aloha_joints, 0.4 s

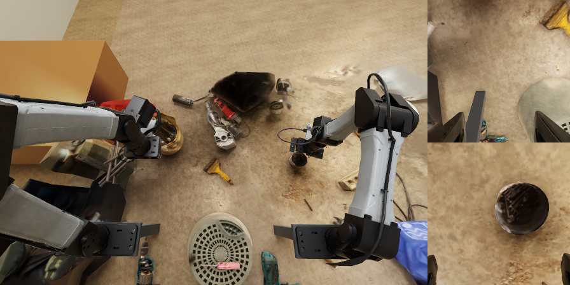R joints -16 169 80 6 0 -1, 360 -415 176, 12 -4 -99, -26 -96 1, 97. L joints -18 106 44 -27 -1 -18, 255 225 434, 3 0 -100, 0 -100 0, 55. Camera 55 -1 1045, 37 2 -93, 1 -100 -1
[-0.322, 1.846, 0.773, -0.472, -0.012, -0.321, 0.56, -0.277, 2.944, 1.393, 0.109, 0.006, -0.011, 0.99]

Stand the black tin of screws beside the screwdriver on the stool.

[-0.322, 1.846, 0.773, -0.472, -0.012, -0.321, 0.56, -0.382, 3.198, 1.732, -0.024, 0.005, -0.002, 1.00]
